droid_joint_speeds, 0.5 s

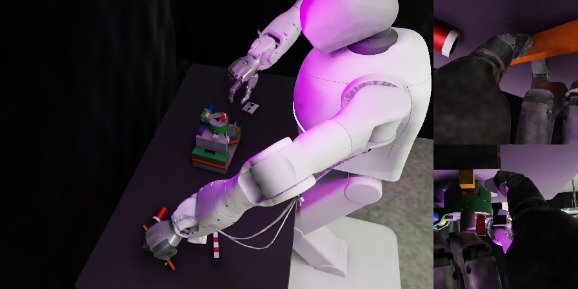R joints 98 -67 -31 115 -109 -21 5, 380 -99 182, 18 46 -87, -74 -52 -43, 38, tips -51 -70 201, -48 -116 200, -28 -77 98, -6 -78 91, 12 -85 82. L joints 100 -47 -61 70 -35 -30 -21, 524 440 13, 21 -13 -97, 57 82 1, 6, tips -42 89 191, -42 103 191, -26 79 99, -6 81 93, 13 87 83. Camera 227 890 994, 16 -67 -72, -97 -22 0

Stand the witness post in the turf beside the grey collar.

[0.00, 0.00, 0.00, 0.00, 0.00, 0.00, 0.00, 0.57, 0.000, 0.000, 0.000, 0.000, 0.000, 0.000, 0.000, 0.000, 0.000, 0.000, 0.000, 0.000, 0.000, 0.000, 0.000, 0.21, -0.03, -0.13, 0.14, 0.01, 0.02, -0.04, 1.00, 0.000, 0.000, 0.000, 0.000, 0.000, 0.000, 0.000, 0.000, 0.000, 0.000, 0.000, 0.000, 0.000, 0.000, 0.000]
